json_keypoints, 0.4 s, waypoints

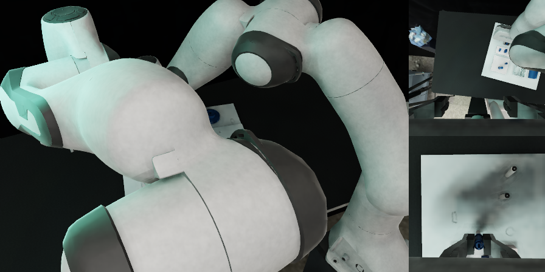R 543 60 35, 0 -1 -100, -27 -96 1, 12. L 332 249 330, 2 1 -100, 0 -100 -1, 78. Camera -301 328 961, 61 -32 -72, -46 -89 0
{"right": {"points": [543.1, 61.4, 154.9, 546.9, 75.5, 34.8, 538.5, 45.1, 35.1]}, "left": {"points": [330.0, 247.5, 450.4, 331.8, 200.0, 329.9, 332.0, 298.0, 331.0]}}

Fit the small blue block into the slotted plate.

{"right": {"points": [543.4, 61.5, 151.7, 545.7, 70.3, 31.6, 540.4, 51.0, 31.7]}}
